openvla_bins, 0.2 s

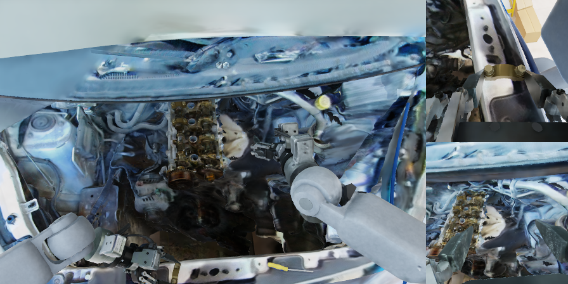R 156 -22 982, -17 -40 90, 98 -18 10, 88. L -100 344 943, 71 46 53, -17 85 -50, 54. Camera 1960, -1 -50 -87

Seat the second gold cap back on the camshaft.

128 128 128 128 128 128 255 126 99 133 128 112 103 103
